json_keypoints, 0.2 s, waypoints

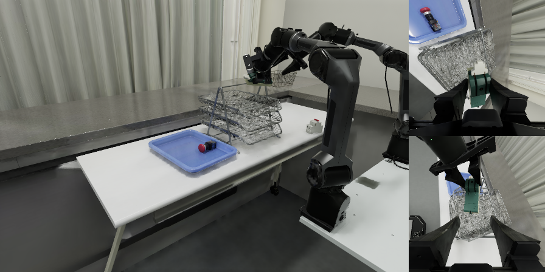R 413 -4 346, 46 62 -63, 88 -22 42, 64. L 442 118 318, 70 -21 -68, 64 -23 73, 46. Camera -235 875 472, 74 -55 -39, -60 -80 0
{"right": {"points": [357.8, -78.7, 422.0, 376.5, 5.5, 328.7, 449.9, -13.2, 364.0]}, "left": {"points": [357.7, 142.8, 399.8, 463.3, 110.0, 342.7, 420.9, 125.1, 294.1]}}

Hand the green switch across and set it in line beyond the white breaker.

{"right": {"points": [359.2, -77.4, 425.4, 380.0, 9.4, 334.6, 453.6, -11.3, 371.4]}, "left": {"points": [367.7, 140.0, 404.3, 470.6, 109.2, 346.0, 442.7, 119.8, 309.9]}}
